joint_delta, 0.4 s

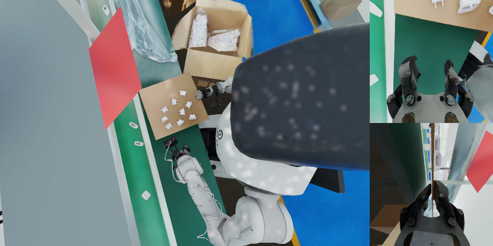R joints -126 -86 117 -85 -153 42 -63, 200 -289 71, 89 45 0, 0 0 100, 3. L joints 73 -55 -45 -129 59 3 -80, 281 69 140, 26 -34 -91, -80 -60 0, 63. Camera 246 52 1007, 2 -16 -99, -100 -9 0

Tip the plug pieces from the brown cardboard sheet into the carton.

R449407563424502485585497 L500500500500500500500501
